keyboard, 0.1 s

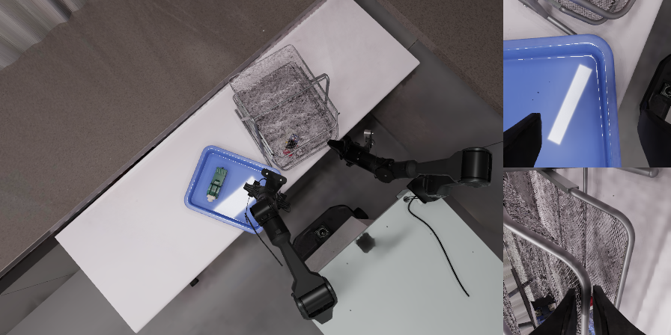R 295 1184 262, -69 50 53, 30 86 -42, 11. L 57 1126 86, 10 94 32, 90 5 -44, 71. Camera 1288, 0 99 14, 100 0 0

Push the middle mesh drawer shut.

R> a2 w4 x11 L> a25 f7 s1 q1
